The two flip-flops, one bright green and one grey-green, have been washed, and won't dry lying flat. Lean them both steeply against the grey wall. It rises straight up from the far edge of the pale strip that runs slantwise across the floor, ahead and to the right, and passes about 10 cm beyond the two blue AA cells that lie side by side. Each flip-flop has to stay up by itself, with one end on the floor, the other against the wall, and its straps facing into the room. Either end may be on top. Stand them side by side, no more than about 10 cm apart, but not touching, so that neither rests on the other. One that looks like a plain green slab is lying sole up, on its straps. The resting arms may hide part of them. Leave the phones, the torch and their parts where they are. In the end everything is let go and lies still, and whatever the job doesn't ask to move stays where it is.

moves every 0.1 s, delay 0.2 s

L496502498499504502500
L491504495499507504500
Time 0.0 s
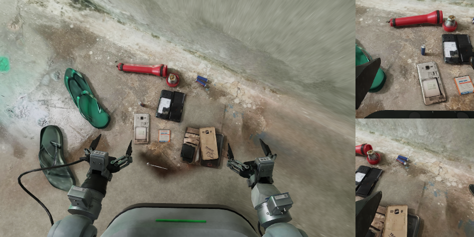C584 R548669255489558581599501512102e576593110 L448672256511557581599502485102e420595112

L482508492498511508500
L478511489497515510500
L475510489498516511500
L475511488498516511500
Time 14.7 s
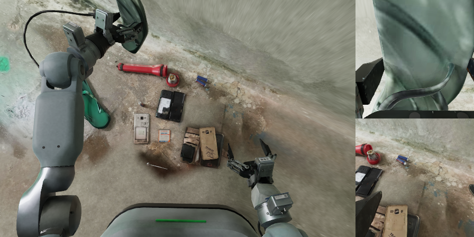C584 R548669255489558581599501512102e576593110 L464664357547538579588479458089e429623209

L504528512496497500490
L504525506497500500490
L501520504497500501490
L501515505
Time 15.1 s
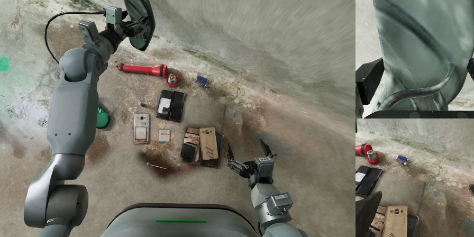C584 R548669255489558581599501512102e576593110 L466674362543541580590475464089e433622215

L503509506e494494510
L502508505e491494508
L500508503499501502490
L501505504
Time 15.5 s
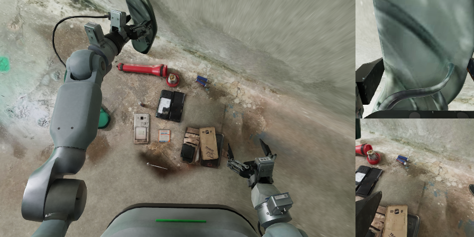C584 R548669255489558581599501512102e576593110 L467681363543543579590475465089e432620219

L500501504
L501501504
L502502505
L503502505e496495507
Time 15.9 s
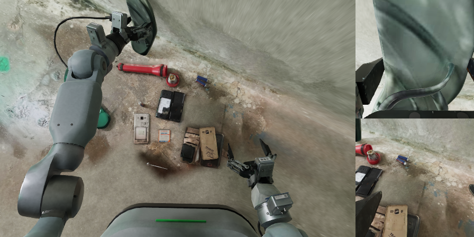C584 R548669255489558581599501512102e576593110 L467683364543544579590476465089e431618221

L502500505e494495506
L500499503
L499498502
L498497502
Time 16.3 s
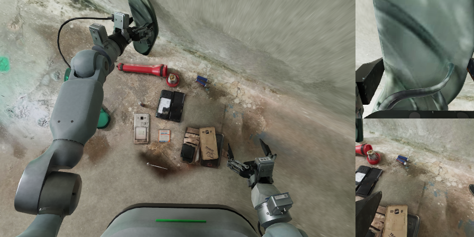C584 R548669255489558581599501512102e576593110 L468685364543544579590475464089e431617222

L498497503
L499497503
L499497502
L499496502
L499496503
L499497503
L499497502
L499497502
L499497502
L499497502
L499497502501499500514
L499496502501499500514
L500497502500500499511
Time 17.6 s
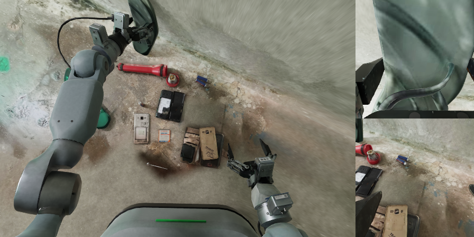C584 R548669255489558581599501512102e576593110 L468685365543544579590476465091e431617222

L500498502
L499498502
hold
hold
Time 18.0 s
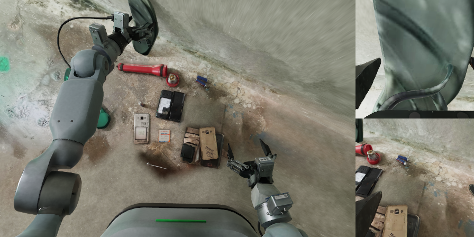C584 R548669255489558581599501512102e576593110 L468684365543543579590475465101e431617223

hold
hold
hold
hold
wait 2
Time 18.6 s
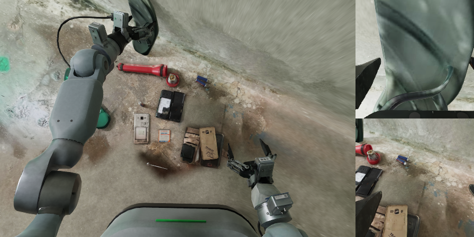C584 R548669255489558581599501512102e576593110 L468683365543543579590475465101e430618220

L497497494
L494494488
L489489480
L487484474
L485482472502501501500
L486482473502502502500e475504467
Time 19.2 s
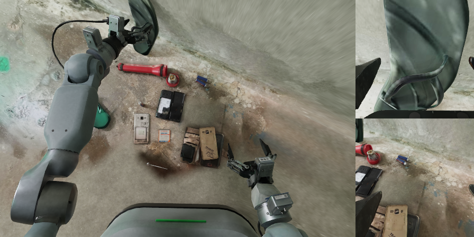C584 R548669255489558581599501512102e576593110 L462680356543544579590475465101e423620212

L484489474501507505500e469496478
L483497475501512509500
L482504479501514511500
L485508483501515512500
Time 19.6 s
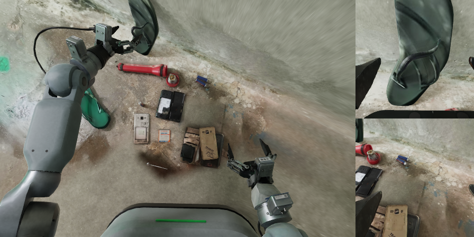C584 R548669255489558581599501512102e576593110 L455676347547546576588481457101e414620205

L485510486501515513500
L483510486501515512500
L483511486501515512500
L482511486501515512500
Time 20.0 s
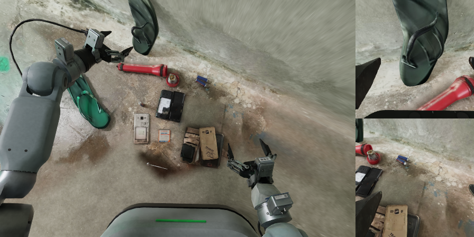C584 R548669255489558581599501512102e576593110 L448679340554553565578497437101e403614207

L483510486500516512500
L482511486500515513500
L482510487501515512500
L484511485501516512500
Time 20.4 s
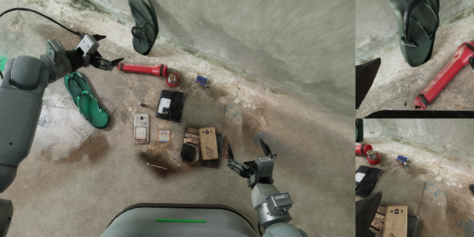C584 R548669255489558581599501512102e576593110 L440683335557562553561511422101e397608211

L481511485501515512500
L482510485500515512500
L482510486500515512500
L483509487501515512500
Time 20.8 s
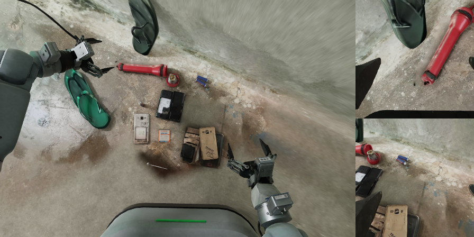C584 R548669255489558581599501512102e576593110 L432688328557571541538521410101e393602215

L482510485501515512500
L482510485500516512500
L482510486500516512500
L483509486501515511500
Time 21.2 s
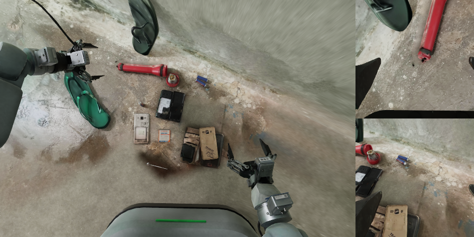C584 R548669255489558581599501512102e576593110 L424692323552580530513527405101e391598218

L482510485501515511500
L482510485501515512500
L484509486501516512500
L485509485501516512500
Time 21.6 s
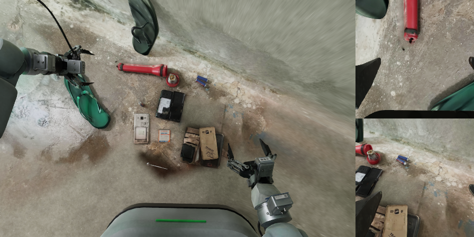C584 R548669255489558581599501512102e576593110 L416696317543588521487529405101e389595219

L485508486501516511500
L485508486500516511500
L484509486501515512500
L486509486501516511500
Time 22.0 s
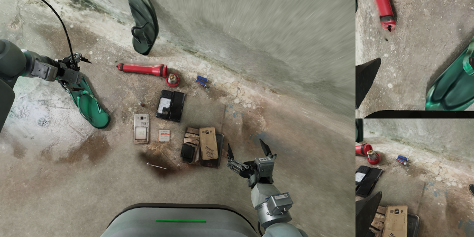C584 R548669255489558581599501512102e576593110 L407699311530594514461526412101e387593219

L486510484500517511500
L486510485500516511500
L486508485501516511500
L487508486501515510500
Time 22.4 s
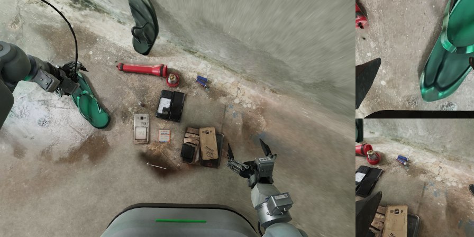C584 R548669255489558581599501512102e576593110 L399703307516598510438518424101e385591217

L494507489500510506500
L497506491500508505500
L494505491500508506500e494491501
L494506490499507505500e494490502
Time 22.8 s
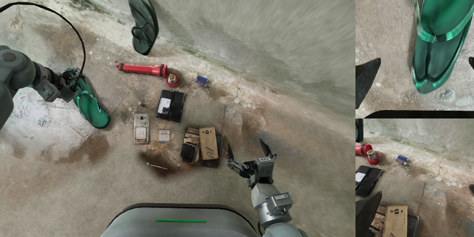C584 R548669255489558581599501512102e576593110 L394705303505599511424511436101e382588216

L495504494500507504500
L497503495500505503500
L497503494500505503500
L497504494500505504500
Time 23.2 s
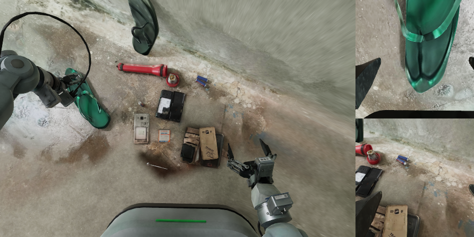C584 R548669255489558581599501512102e576593110 L391706301501599511419507442101e381587216

L497504493499505504500
L499504494499504502500e497493503
L500502496e497493503
hold
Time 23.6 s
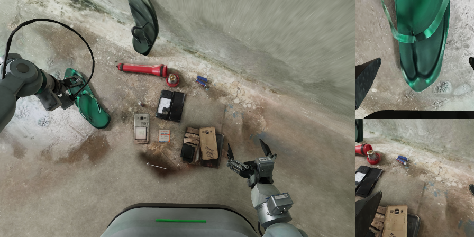C584 R548669255489558581599501512102e576593110 L390708299497599511415503447101e380586215

hold
L502501499
L502501499
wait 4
L500508500
L501515501
L499526500
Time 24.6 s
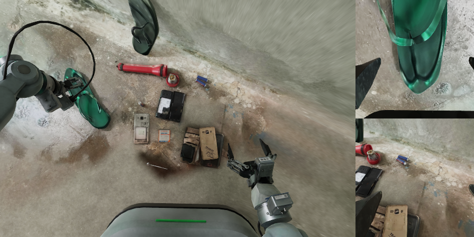C584 R548669255489558581599501512102e576593110 L390708300497599511415503448101e381586217

L497530500
L495522498
L494518499
L494517501
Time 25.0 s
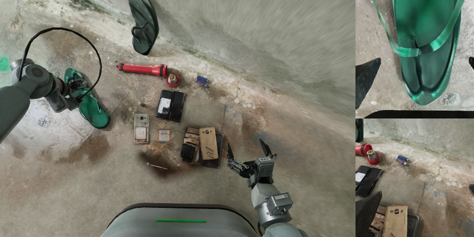C584 R548669255489558581599501512102e576593110 L390719300497599511415503448101e386590220

L497517499e509503510
L496514498e507500509
L494510500
L496508501
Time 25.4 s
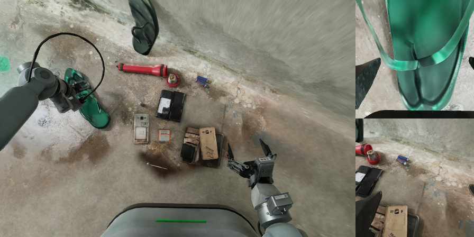C584 R548669255489558581599501512102e576593110 L390724300497599510415503448101e389592223

L497507500
L497507500
L497508500
L498508499
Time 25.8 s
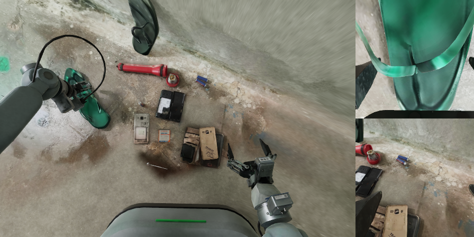C584 R548669255489558581599501512102e576593110 L389727301497599511415503447101e392593225

L498505498500501500493
L498502498500501500493
L498501497499500501486
L498500498499500501486
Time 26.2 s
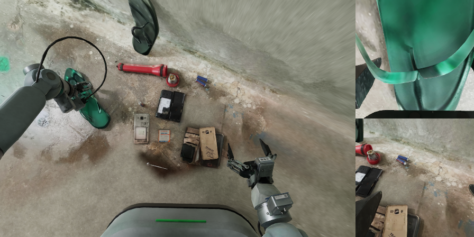C584 R548669255489558581599501512102e576593110 L389729302497599511415504448097e393594225

L499500499500500500486
L500500499500500500486
L501500500500500500486
L501501500500500500486
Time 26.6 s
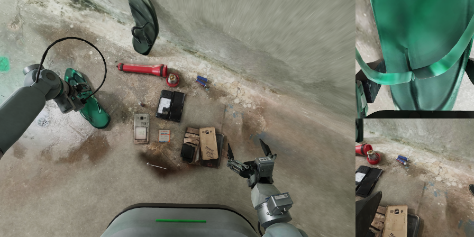C584 R548669255489558581599501512102e576593110 L388729301496599511415502448082e393594225

L500501500500500500486
L500501500500500500493
L500500500500500500493
L500500500500500500493
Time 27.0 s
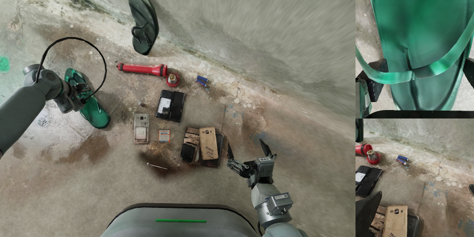C584 R548669255489558581599501512102e576593110 L389729301496599511415503448079e393594225

L500500499
hold
hold
L500493500
L500486500
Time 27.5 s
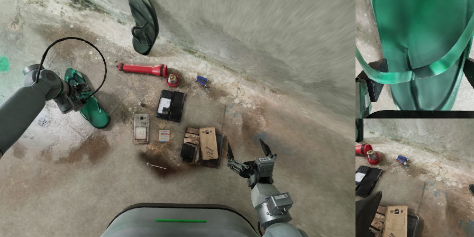C584 R548669255489558581599501512102e576593110 L389729301496599511414503448079e392593225

L500474501
L501465503
L506462506501499498490
L511463507501498496490
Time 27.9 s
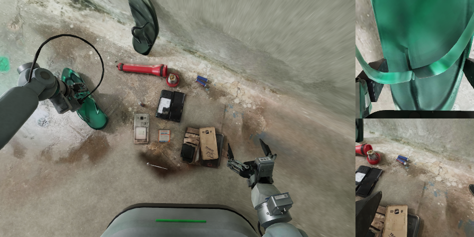C584 R548669255489558581599501512102e576593110 L387720300495599510415501448079e387589222

L518467509501495493490
L521470510502492492490
L527476513502489490490e494490499
L530481514502487488490e497494501
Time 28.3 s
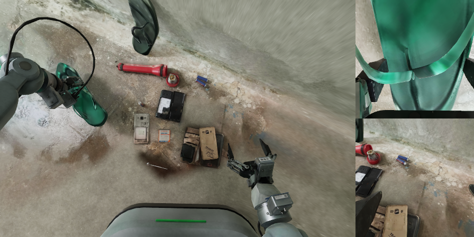C584 R548669255489558581599501512102e576593110 L394707302503599511420509441079e381584219

L529484514502487488490
L529486513502486487490
L530486513502486487490
L530486512501486488490
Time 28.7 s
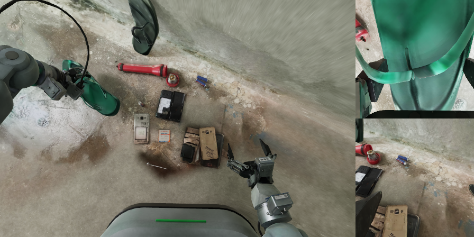C584 R548669255489558581599501512102e576593110 L408701307520597515437524426079e380583219

L530486512501486487490
L531487513502486487490
L532488513502486487490
L534487513502487487490
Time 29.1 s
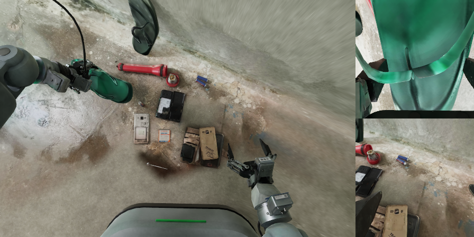C584 R548669255489558581599501512102e576593110 L421696311533592522460535415079e380585217

L533486514502487487490
L533486513502486486490
L533487513502486487490
L533488512502486487490
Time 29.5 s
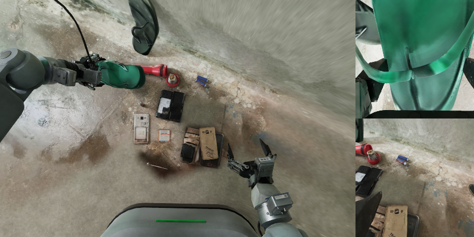C584 R548669255489558581599501512102e576593110 L435690316545583532486542410079e381588215

L535486513502486486490
L533487512502487487490
L533487513502487487490e510519490
L534487512502486486490e512521489
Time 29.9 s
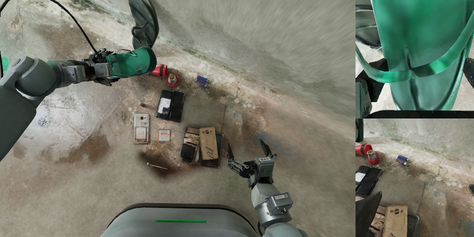C584 R548669255489558581599501512102e576593110 L448686321552573543514543411079e383593211

L534488512502486486490
L533489512502486486490
L533489513502486486490
L533490512501486487490
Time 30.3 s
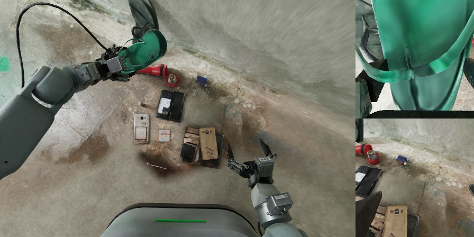C584 R548669255489558581599501512102e576593110 L462682325555562556541539417079e388601207

L532491512502486487490
L533491512502487486490
L532493511501486486490
L531493513502486486490
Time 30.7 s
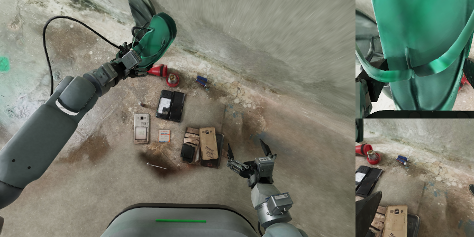C584 R548669255489558581599501512102e576593110 L476679330553550568563530429079e396610204

L532493512502486486490
L530495512502485487490e541525491
L530497513501486487490e545524492
L530498513501486486490
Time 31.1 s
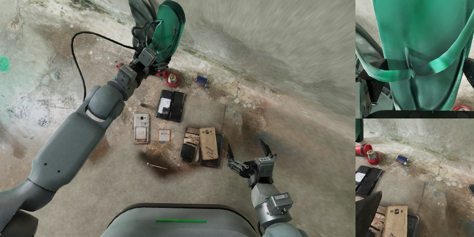C584 R548669255489558581599501512102e576593110 L489676335546539580582517445079e410619201

L522510512500488490490
L518524509497491493490
L507532507496494498490
L500527506497498501490
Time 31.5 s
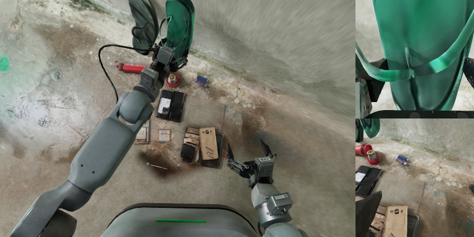C584 R548669255489558581599501512102e576593110 L502681339537535586592503460079e426625201

L497522504498499501490e499496514
L499517504499500501490e498495514
L502514504
L501511504499500501490
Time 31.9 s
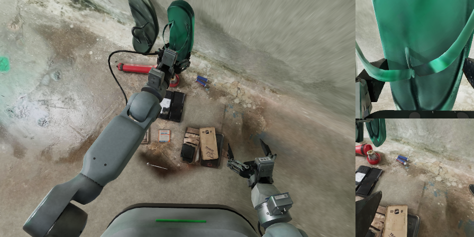C584 R548669255489558581599501512102e576593110 L501690340535538586592503461079e430626204

L502509502
L502506503
L501504503e496496509
L501504503e495495510
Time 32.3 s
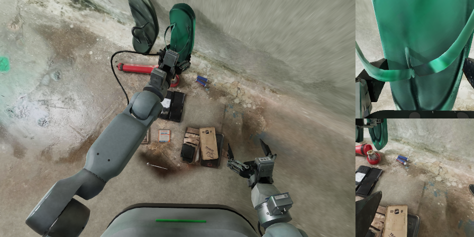C584 R548669255489558581599501512102e576593110 L502694341535540585592503461079e432625207

L500504504
L500505503
L501504502
L502500502
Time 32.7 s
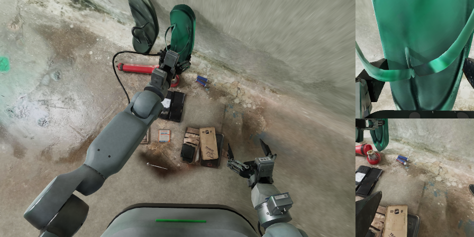C584 R548669255489558581599501512102e576593110 L502697341534540585592503461079e431624209

L502499501
L502499501
L502498501
L501498501
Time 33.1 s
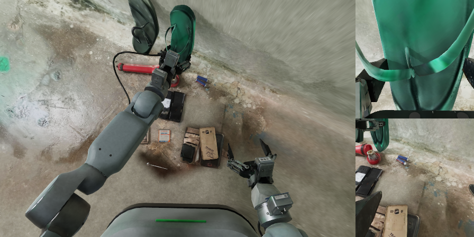C584 R548669255489558581599501512102e576593110 L502697342535540585592503461079e432624210

L501498501
L501498501
L501498501
L501498501
L501499501
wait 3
L501499500500500500524
L501499500500500500524
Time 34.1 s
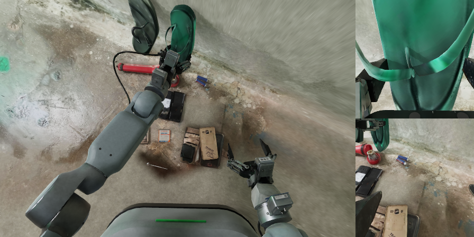C584 R548669255489558581599501512102e576593110 L502697342535539585592503461079e432624210

L500500500500500500518
L499501500500500500506
hold
L499502499
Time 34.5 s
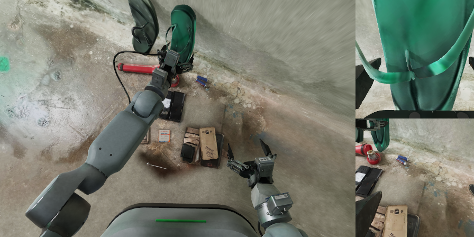C584 R548669255489558581599501512102e576593110 L502696342535539585592503461101e432624210

L499502499
L497500493
L495497488
L491492480
L490488475
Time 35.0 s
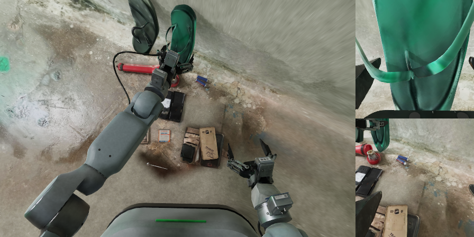C584 R548669255489558581599501512102e576593110 L502695340535539585592503461101e429624207

L490484473
L491482473e473497477
L492479476e474496479
L494478476
